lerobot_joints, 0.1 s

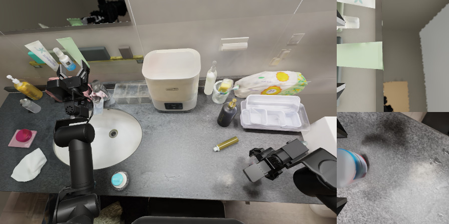R joints 13 -65 11 -130 35 11 84, 282 -307 61, 0 0 -100, 87 50 0, 85. L joints -15 23 12 -95 19 4 4, 610 472 342, 93 24 27, 25 -97 0, 80. Camera 153 3 792, 46 11 -88, 6 -99 -10
{"right_j1.pos": 13.1, "right_j2.pos": -65.0, "right_j3.pos": 10.8, "right_j4.pos": -130.2, "right_j5.pos": 35.4, "right_j6.pos": 10.5, "right_j7.pos": 84.0, "right_grip.pos": 79, "left_j1.pos": -15.2, "left_j2.pos": 23.5, "left_j3.pos": 12.4, "left_j4.pos": -94.9, "left_j5.pos": 19.1, "left_j6.pos": 3.8, "left_j7.pos": 3.9, "left_grip.pos": 75}

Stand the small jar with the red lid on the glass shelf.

{"right_j1.pos": 13.0, "right_j2.pos": -64.9, "right_j3.pos": 10.8, "right_j4.pos": -130.2, "right_j5.pos": 35.5, "right_j6.pos": 10.5, "right_j7.pos": 84.0, "right_grip.pos": 76, "left_j1.pos": -15.2, "left_j2.pos": 23.5, "left_j3.pos": 12.4, "left_j4.pos": -94.9, "left_j5.pos": 19.1, "left_j6.pos": 3.8, "left_j7.pos": 3.9, "left_grip.pos": 76}
